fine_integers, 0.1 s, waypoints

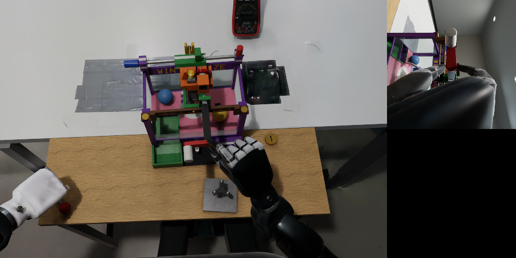R 403 -25 221, 67 74 -1, 1 0 100, 17, tips -6 90 168, -6 134 176, -16 97 119, -34 98 119, -51 98 109. L 351 341 30, 22 21 -95, 69 -72 0, 18, tips -14 97 169, -14 142 176, 1 103 122, 22 107 121, 38 110 118. Camera 149 -7 872, 40 1 -92, -3 -100 -3
40294,-2514,22083,6976,18003,17933,1712,-569,9049,16753,-576,13383,17582,-1633,9654,11934,-3396,9762,11911,-5083,9776,10875,35110,34052,3030,-27793,-11206,-4282,1781,-1362,9711,16864,-1441,14216,17595,114,10308,12160,2183,10678,12083,3761,10985,11771

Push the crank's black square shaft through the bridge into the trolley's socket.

40702,-2625,22094,6829,18000,17797,0,-570,9040,16756,-576,13383,17582,-1631,9655,11926,-3393,9764,11899,-5083,9776,10874,35118,34095,3054,-27794,-11195,-4272,2255,-1356,9777,16843,-1435,14124,17572,112,10310,12149,2183,10678,12083,3760,10985,11771
